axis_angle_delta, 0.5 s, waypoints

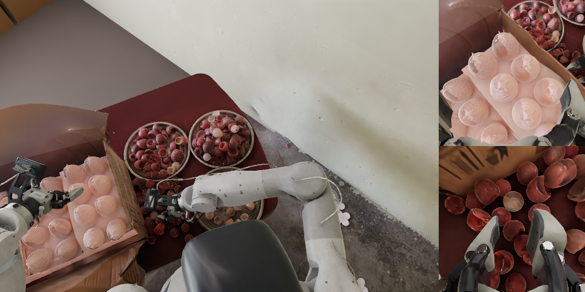R 319 214 52, 0 70 -72, 98 -14 -14, 33. L 360 439 342, 75 -30 -58, -39 -92 -2, 126. Camera 43 17 1169, 42 -3 -91, -9 -100 -1

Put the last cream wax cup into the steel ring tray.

right position: -0.1 2.9 -2.9; rotation: -0.13 0.64 -0.76 0.7; gripper: 3.3
